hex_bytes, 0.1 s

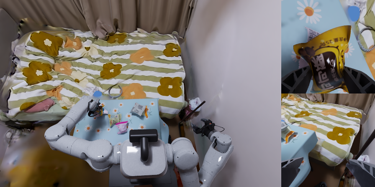R 432 1142 375, -33 58 74, 92 2 39, 79. L -347 1289 536, 1 97 24, 46 -21 86, 44. Camera 1383, 2 88 47, 100 -2 0

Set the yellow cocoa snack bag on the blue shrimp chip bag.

8008008008008008000007FF7FB81B82B7FF7E97BB
